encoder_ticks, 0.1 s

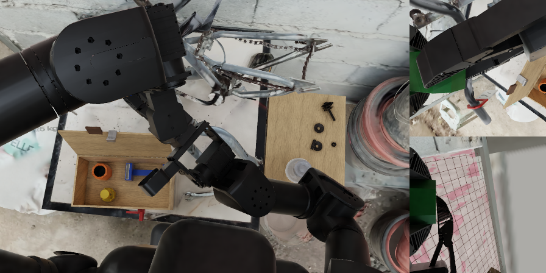R joints -36 -17 67 -132 57 32 11, 373 182 478, 55 75 37, -8 -40 91, 58. L joints -166 26 -134 -109 24 -9 -91, 408 197 489, 30 50 -82, -51 80 30, 44. Camera 155 13 1051, 22 2 -98, 9 -100 0
1633,1855,2806,543,2693,2415,2173,58,163,2346,518,803,2318,1947,1016,44

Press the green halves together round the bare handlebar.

1638,1850,2810,536,2698,2417,2171,17,167,2345,516,814,2313,1942,1015,0
